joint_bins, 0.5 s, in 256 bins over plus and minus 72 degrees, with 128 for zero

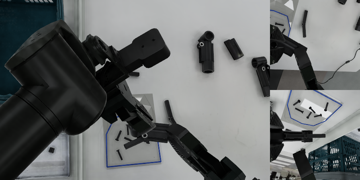R joints 7 -41 41 -113 70 12 14, 400 -79 123, 73 48 -49, 37 32 87, 30. L joints -53 25 -63 -79 28 52 -59, 420 -13 147, -24 -65 -72, -88 -16 44, 11. Camera 295 193 846, 26 -25 -93, -6 -97 24

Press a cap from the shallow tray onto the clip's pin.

128 128 128 128 128 128 128 0 129 128 128 126 128 130 130 0
